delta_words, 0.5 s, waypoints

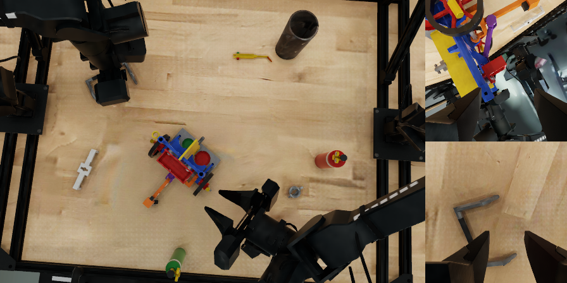R -214 653 237, 2 100 -4, 20 -4 -98, 29. L 8 603 -45, -81 37 46, -59 -49 -64, 43. Camera 756, 0 99 12, 100 0 0

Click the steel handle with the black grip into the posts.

R left 38 down 37 away 56 tipnear 1 ccw 16 open 1 L right 0 tipaway 0 open 1
